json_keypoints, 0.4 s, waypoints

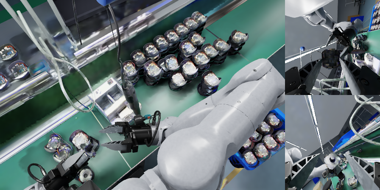R 207 -79 262, 48 82 30, 74 -19 -65, 67. L 213 -12 246, 5 -92 38, -1 -38 -92, 45. Camera 45 -114 841, 32 -24 -92, -61 -79 -1
{"right": {"points": [149.5, -177.8, 226.2, 174.9, -70.5, 290.6, 239.3, -87.4, 234.2]}, "left": {"points": [207.6, 98.6, 200.8, 212.7, -24.7, 216.1, 213.6, 0.0, 276.3]}}

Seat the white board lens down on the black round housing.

{"right": {"points": [117.9, -257.4, 204.9, 128.2, -140.8, 260.8, 207.4, -163.6, 206.5]}, "left": {"points": [242.5, 152.4, 218.2, 222.1, 34.5, 189.1, 229.2, 32.7, 243.7]}}
